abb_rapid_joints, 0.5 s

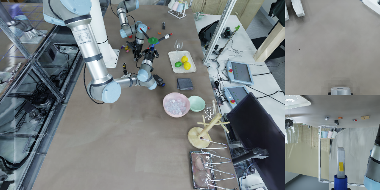R joints 39 -66 71 42 105 -153, 463 -167 269, 20 98 2, -98 20 0, 20. L joints -22 -136 -83 -102 -119 61, 311 -30 34, -20 -18 -96, -67 74 0, 29. Camera 439 -1150 1009, -3 58 -82, 100 6 0
T_ROB_R: MoveAbsJ [38.8,-66.0,71.1,41.7,105.3,-153.4], vmax, fine, tool0;
T_ROB_R: g_MoveTo 20.1;
T_ROB_L: MoveAbsJ [-22.5,-136.4,-83.3,-102.1,-118.8,60.7], vmax, fine, tool0;
T_ROB_L: g_MoveTo 29.0;

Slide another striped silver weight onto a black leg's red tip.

T_ROB_R: g_MoveTo 0.4;
T_ROB_L: MoveAbsJ [-26.6,-133.2,-106.2,-79.7,-118.7,48.7], vmax, fine, tool0;
T_ROB_L: g_MoveTo 0.3;
